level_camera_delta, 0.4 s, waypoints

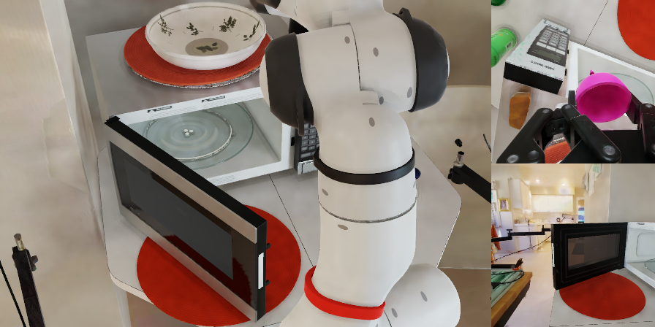R 102 671 1138, -14 96 23, -76 4 -65, 58. Camera 1028, -1 63 77, 100 1 0

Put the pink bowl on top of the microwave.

R484495587498500504460
